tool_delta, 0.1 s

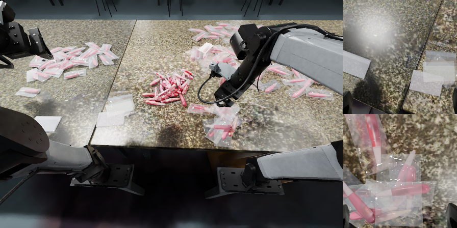R 199 404 345, -8 98 20, 70 -9 71, 93. L -393 234 338, -17 87 47, 93 -1 36, 98. Camera 548, -1 83 55, 100 2 0

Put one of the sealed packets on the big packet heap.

R515485533508494490485 L500500500500500500500
